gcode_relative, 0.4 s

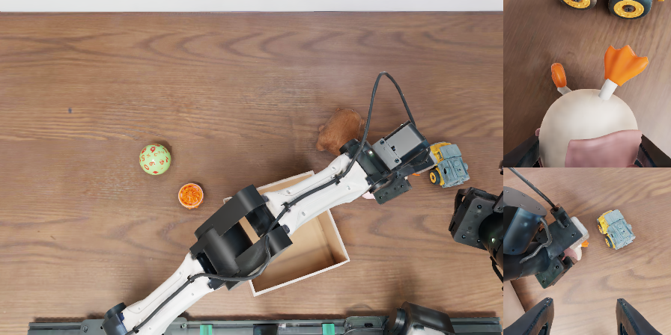R 190 -294 289, 64 -13 -76, -28 -96 -7, 42. L 304 -261 42, 17 -48 -86, -92 -38 3, 48. Camera 34 34 879, 33 -1 -94, -1 -100 1

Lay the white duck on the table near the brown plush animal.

T1 G91 G1 X0.0 Y0.0 Z0.0 A0.0 B0.0 C0.0 S40.5
T2 G91 G1 X-0.1 Y0.4 Z-0.6 A-0.1 B-0.1 C0.1 S82.2
